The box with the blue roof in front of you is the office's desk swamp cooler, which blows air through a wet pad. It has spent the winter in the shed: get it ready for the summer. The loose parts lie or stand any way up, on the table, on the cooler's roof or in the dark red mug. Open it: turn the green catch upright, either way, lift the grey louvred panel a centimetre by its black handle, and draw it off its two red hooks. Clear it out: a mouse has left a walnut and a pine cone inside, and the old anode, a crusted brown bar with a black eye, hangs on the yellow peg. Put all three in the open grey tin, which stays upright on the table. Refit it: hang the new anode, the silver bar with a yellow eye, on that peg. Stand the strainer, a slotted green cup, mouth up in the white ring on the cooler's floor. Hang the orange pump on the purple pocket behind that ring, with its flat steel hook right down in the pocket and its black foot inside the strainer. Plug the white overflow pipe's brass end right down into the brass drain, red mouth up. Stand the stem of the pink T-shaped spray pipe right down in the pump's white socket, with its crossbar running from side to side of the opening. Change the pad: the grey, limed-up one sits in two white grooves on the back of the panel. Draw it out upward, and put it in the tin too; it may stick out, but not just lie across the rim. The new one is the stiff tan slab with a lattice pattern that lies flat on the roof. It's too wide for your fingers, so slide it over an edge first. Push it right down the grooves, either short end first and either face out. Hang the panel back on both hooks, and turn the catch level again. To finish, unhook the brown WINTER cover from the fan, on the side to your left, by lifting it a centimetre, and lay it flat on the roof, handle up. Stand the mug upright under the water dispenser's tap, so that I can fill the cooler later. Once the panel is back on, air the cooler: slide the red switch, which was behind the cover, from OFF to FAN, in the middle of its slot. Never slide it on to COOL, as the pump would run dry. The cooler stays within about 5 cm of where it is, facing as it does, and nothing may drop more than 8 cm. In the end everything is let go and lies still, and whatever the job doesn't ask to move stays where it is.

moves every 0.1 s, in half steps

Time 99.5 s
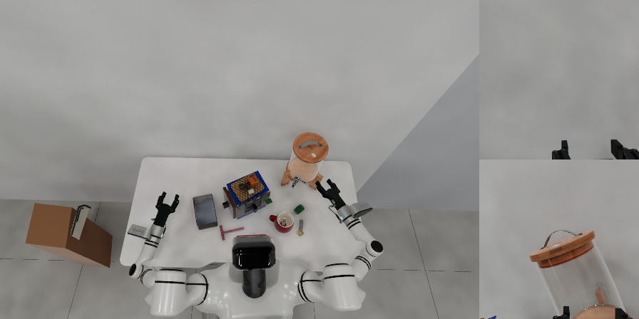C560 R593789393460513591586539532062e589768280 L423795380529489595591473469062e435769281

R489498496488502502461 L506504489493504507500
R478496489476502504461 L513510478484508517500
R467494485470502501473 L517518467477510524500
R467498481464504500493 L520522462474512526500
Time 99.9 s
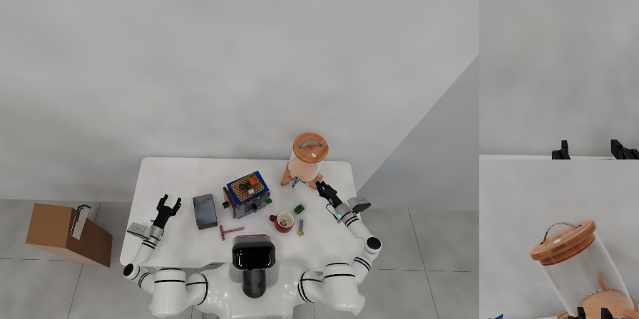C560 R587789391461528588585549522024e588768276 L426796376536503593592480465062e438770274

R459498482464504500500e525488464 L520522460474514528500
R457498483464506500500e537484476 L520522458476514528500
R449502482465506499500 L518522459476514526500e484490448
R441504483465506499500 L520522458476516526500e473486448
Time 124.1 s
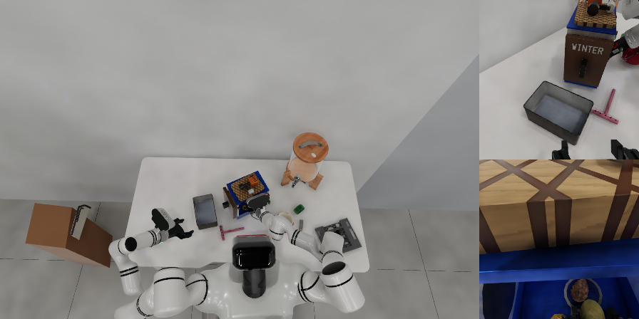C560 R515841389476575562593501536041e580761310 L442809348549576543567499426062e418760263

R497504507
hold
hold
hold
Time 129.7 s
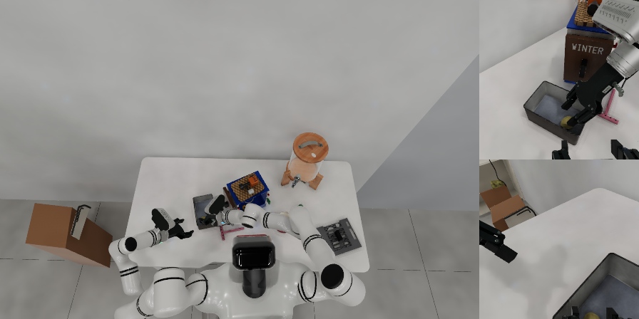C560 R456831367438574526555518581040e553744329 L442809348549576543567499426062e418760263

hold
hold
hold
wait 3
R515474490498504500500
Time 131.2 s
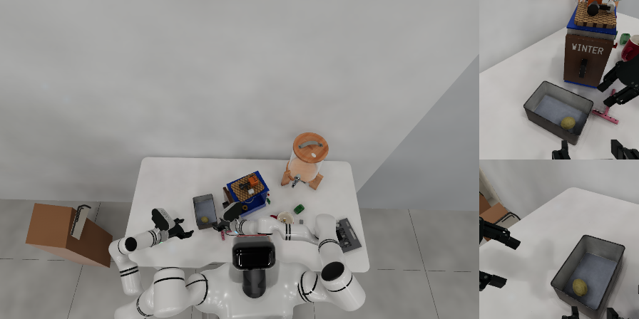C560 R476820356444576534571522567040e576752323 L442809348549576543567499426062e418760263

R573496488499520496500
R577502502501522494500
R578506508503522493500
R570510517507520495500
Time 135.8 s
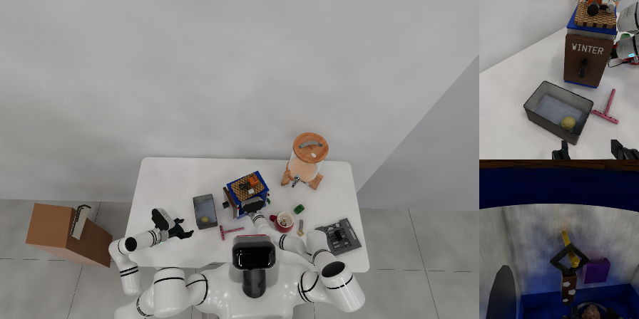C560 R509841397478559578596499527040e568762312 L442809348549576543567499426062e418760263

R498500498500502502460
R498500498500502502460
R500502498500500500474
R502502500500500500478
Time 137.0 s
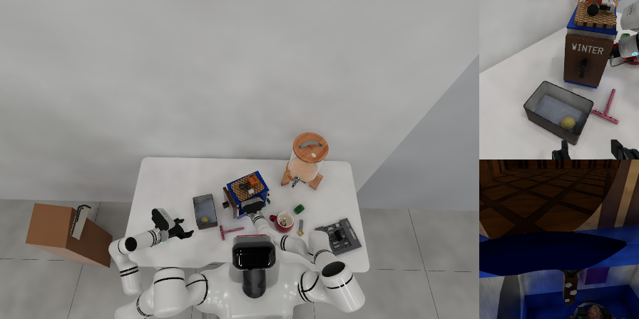C560 R509837395478559578596499528023e571762311 L442809348549576543567499426062e418760263

R524450458
R530466447500498502490
R533476440
R533480438500492498490
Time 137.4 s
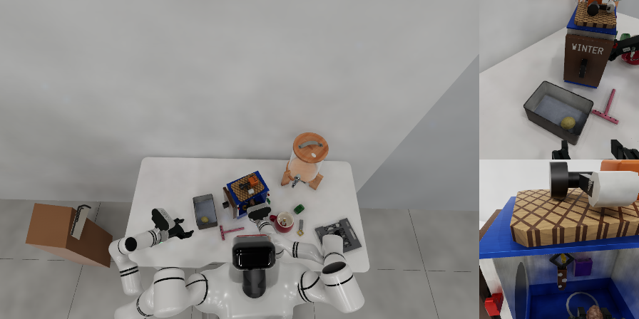C560 R515830384476559577595500530023e584762307 L442809348549576543567499426062e418760263

R528486435498486498490
R530490434498482500490
R520494460500488500490
R486496464494486499490e521500478
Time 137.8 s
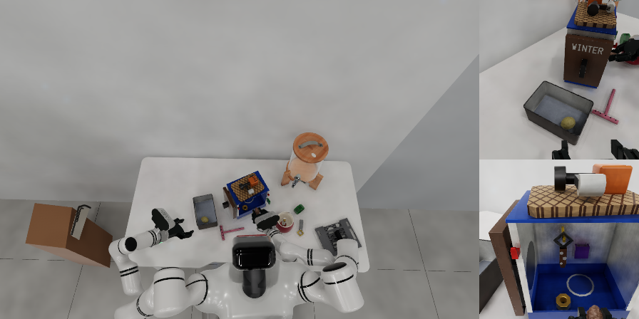C560 R519829373469560573592499540023e594760304 L442809348549576543567499426062e418760263

R453492457490478500490e509498494
R449492458488480504490
R449490470488480500490
R436486470486478498490
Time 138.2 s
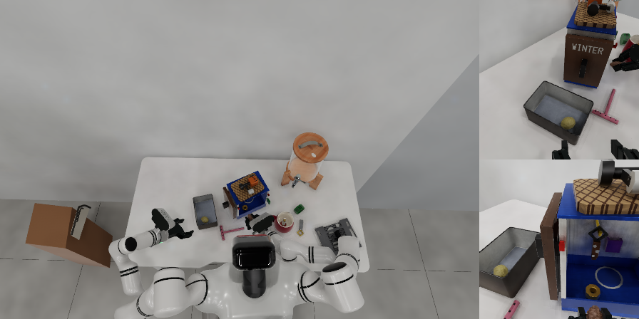C560 R509828364459567562585504552023e594758307 L442809348549576543567499426062e418760263

R429482473488478500490e476490538
R431480476488480498490e470490539
R428476477484484499490
R424472480484482499490
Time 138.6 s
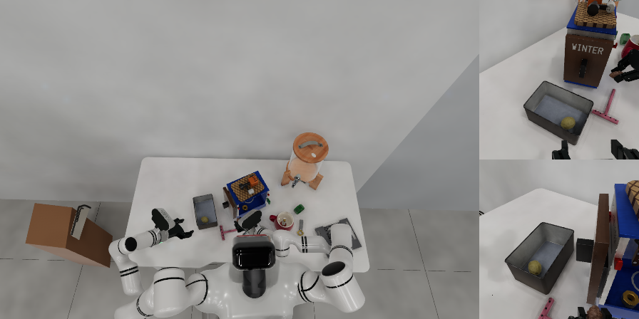C560 R496825359453574548578509563023e588754317 L442809348549576543567499426062e418760263

R452480489492488499490
R453484499494490501490
R439488500488488500490
R419478501486484500490
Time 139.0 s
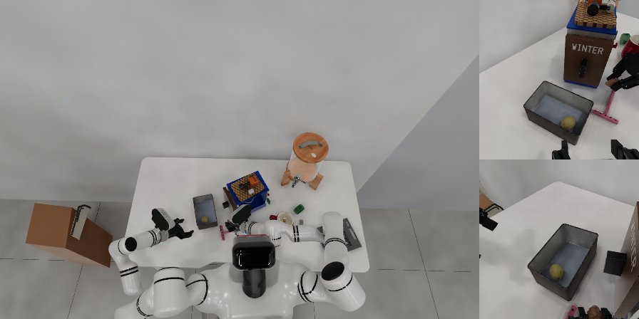C560 R485823358450578537572514568023e580748326 L442809348549576543567499426062e418760263

R445484501492488501490e459482525
R447490508492492503490e462488516
R439500514486494504490
R422490520489492506490
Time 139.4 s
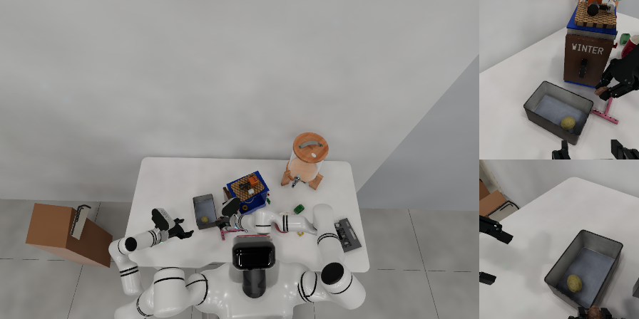C560 R474822360447580528567520571023e571744331 L442809348549576543567499426062e418760263

R447490512492494503490
R449498510492494503490
R442508515490494504490
R438506518491496506490
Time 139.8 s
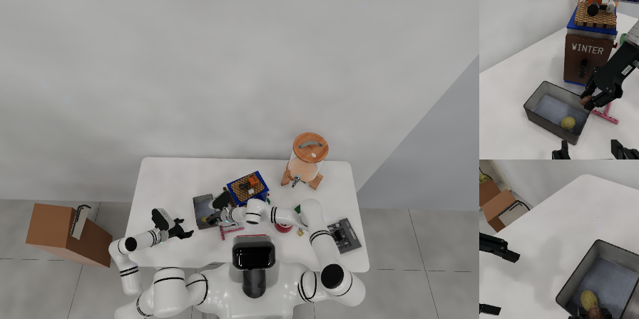C560 R463823363444581520564526573023e561739333 L442809348549576543567499426062e418760263

R449504512493496505490
R469514507494498503490
R482520501
R490522500
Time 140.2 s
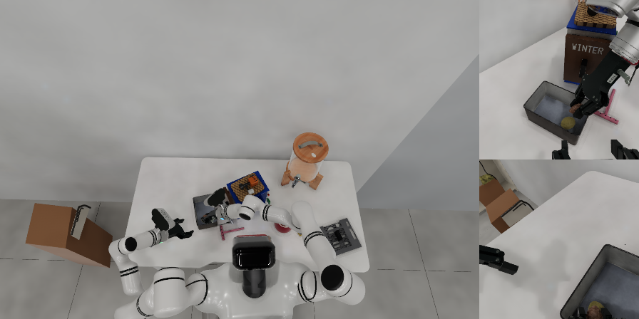C560 R458826364443581517562529573023e553740332 L442809348549576543567499426062e418760263

R490518500
R492514499
R494512499
R494512499498500502490
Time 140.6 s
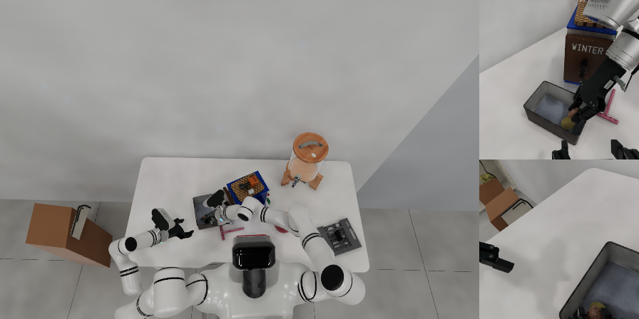C560 R457829364443580517562529573023e551741330 L442809348549576543567499426062e418760263

R494514499e488498498
R494510499e488494500
R496504501
R496500501
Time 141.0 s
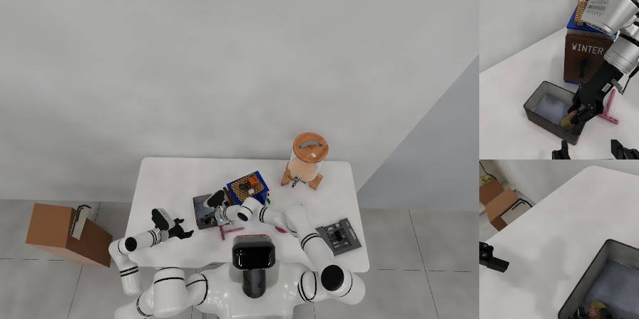C560 R457831364442580516562530572023e549741330 L442809348549576543567499426062e418760263

hold
R496498499
R496498499
R496498499
hold
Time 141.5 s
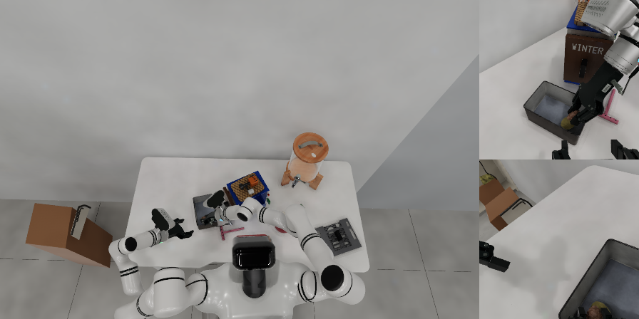C560 R457831364442580516562530572023e549741330 L442809348549576543567499426062e418760263

hold
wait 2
R500500500500500500514
R500500500500500500512
R500500500500500500510
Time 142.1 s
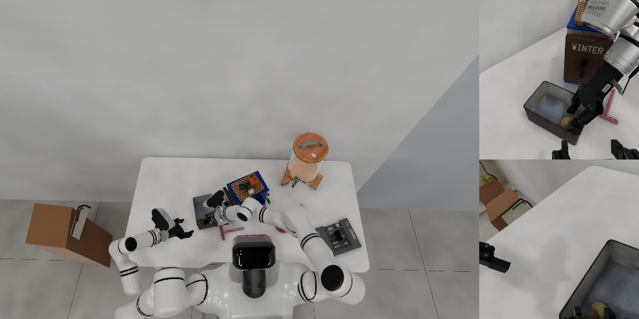C560 R457831364442580516562530572033e549741330 L442809348549576543567499426062e418760263

hold
hold
hold
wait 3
R513474494
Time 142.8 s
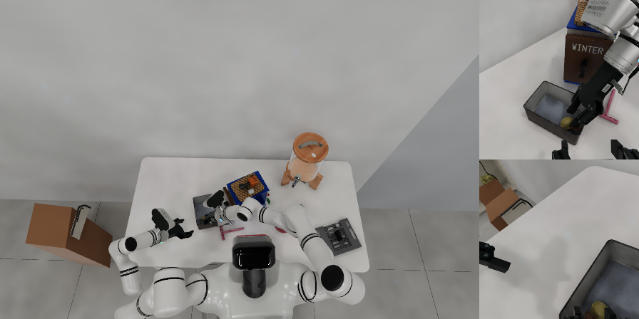C560 R457830364442580516563531572034e551740330 L442809348549576543567499426062e418760263

R527446490500502500500
R549450488504502497500
R564464482506504497500
R567474477
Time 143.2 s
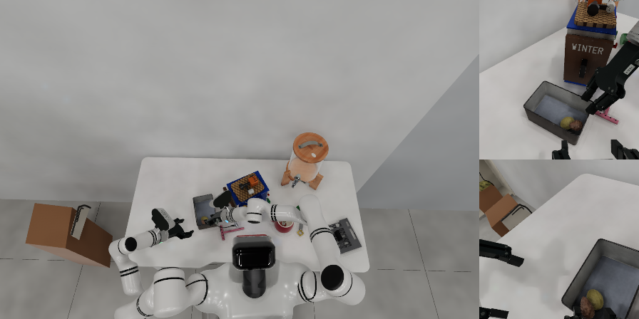C560 R465821360443580519565530570034e563734336 L442809348549576543567499426062e418760263

R570476483506504497500
R572478484506510497500
R569478485508510497500
R571480491512512496500
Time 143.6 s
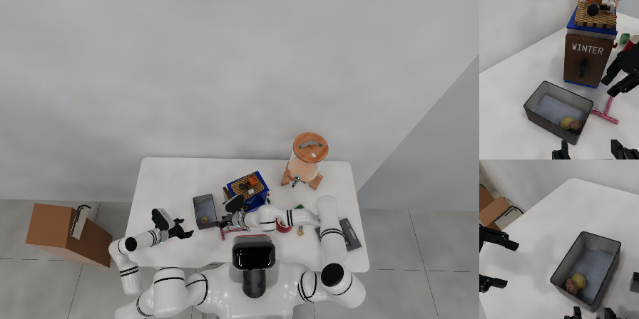C560 R479816357446580526570526567034e577736334 L442809348549576543567499426062e418760263

R574482494515512496500
R574486494515512496500e558540460
R574490504520514497500e557550448
R575494514524516498500
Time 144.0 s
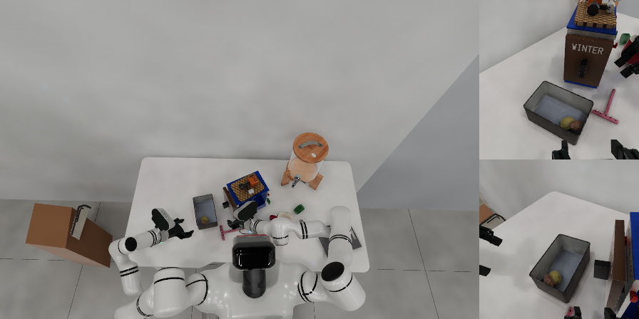C560 R493812358450576542576515563034e588744327 L442809348549576543567499426062e418760263

R558498509518512499500
R551502518520512501500
R554504536527514504500
R550514547530512507500
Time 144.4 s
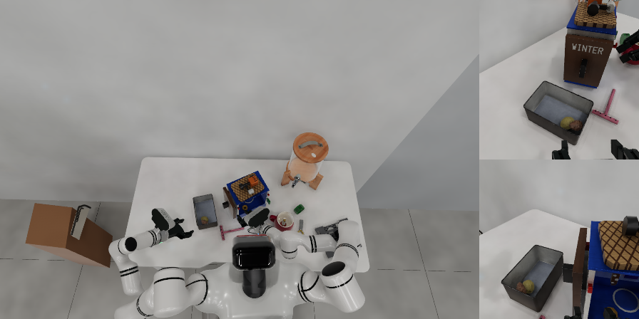C560 R503811364453565560581505558034e595751315 L442809348549576543567499426062e418760263

R537518555530508511500e530552398
R527522556528508510500e512552399
R520522547522508511500
R512516539518504509500
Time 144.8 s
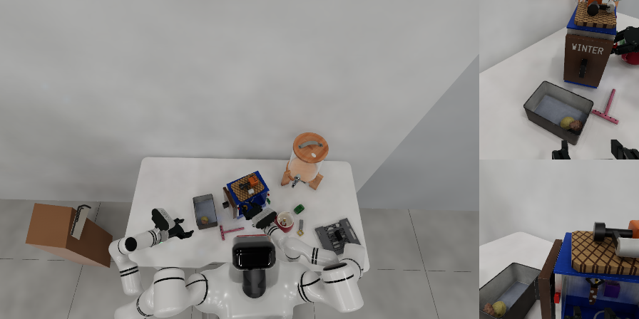C560 R507814375451548573583501555034e597760299 L442809348549576543567499426062e418760263

R509510521511502504500
R503510516
R495510519503502504500
R495508521505502503500e480514487
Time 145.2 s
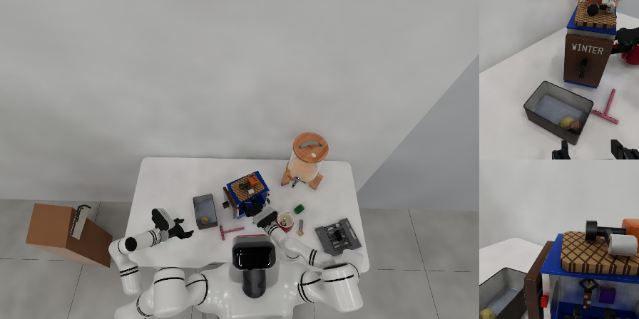C560 R508816380451544576584500554034e595763295 L442809348549576543567499426062e418760263

R494508513
R496506513502500502500
R496506513
R498508512502500500500
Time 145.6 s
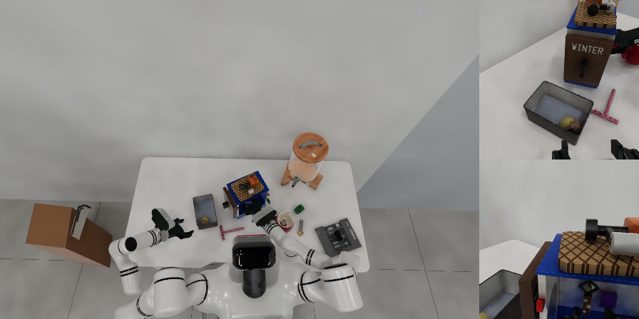C560 R507818383451542576584500554034e592765293 L442809348549576543567499426062e418760263

R498506512502502502500
R497502509
hold
hold
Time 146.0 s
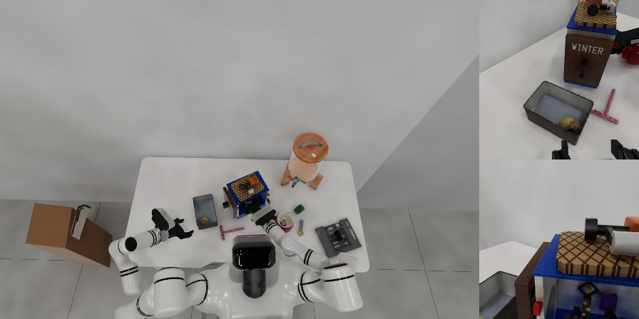C560 R506818384451541577584500554034e590766293 L442809348549576543567499426062e418760263

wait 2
R492508513500502500494
R483514523500502498494
R479512524500502498495
R483508521
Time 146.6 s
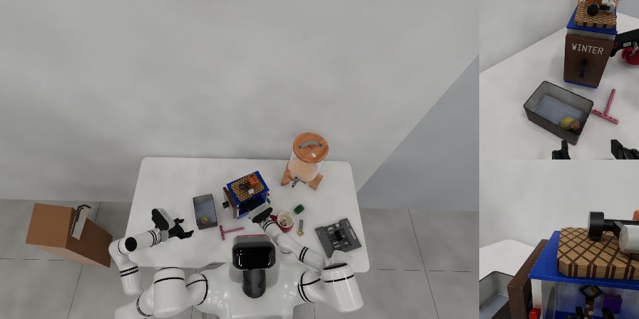C560 R504821388453542578585499552029e585766295 L442809348549576543567499426062e418760263

R489506518
R490504514
R490504512
R490504512e494492525
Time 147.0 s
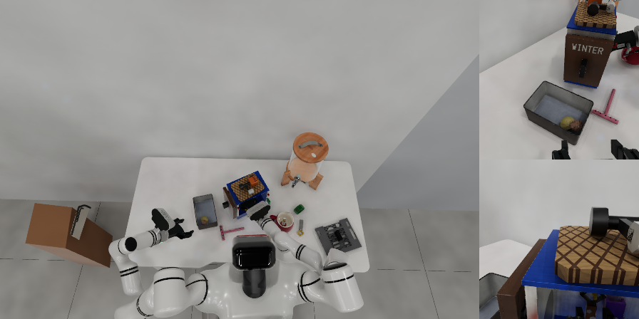C560 R502822390453542578586500552028e582767297 L442809348549576543567499426062e418760263

R490504512e495490529
R492504513
R497502509
R496500503
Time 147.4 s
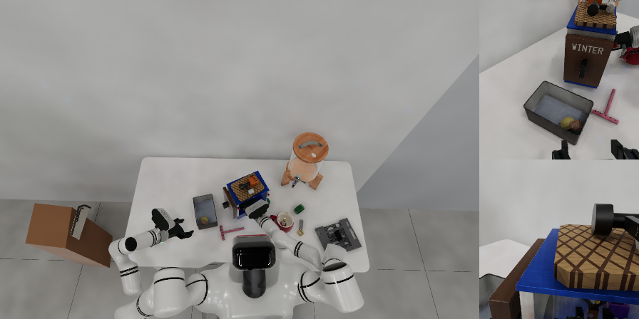C560 R501823392453542578585499552028e581766301 L442809348549576543567499426062e418760263

hold
hold
hold
R500498500500500500472
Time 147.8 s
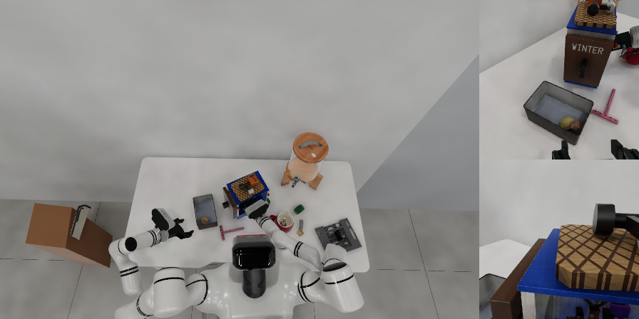C560 R501823392453542578585499552022e581766301 L442809348549576543567499426062e418760263

R500498500500500500472
R500498500502500500485
R500498502502500500489
R502502500500500500489
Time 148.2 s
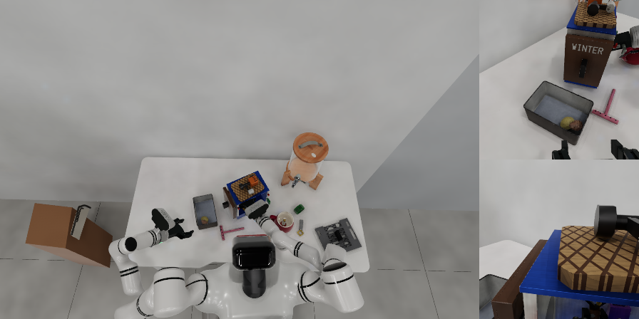C560 R501823392453541578585499552013e581766301 L442809348549576543567499426062e418760263

R502502500500500500489
hold
hold
hold
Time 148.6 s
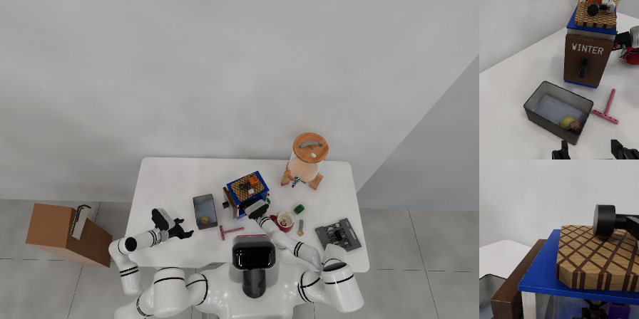C560 R501823392453541578585499552013e581766300 L442809348549576543567499426062e418760263

hold
R501488494
R504478489
R514482471
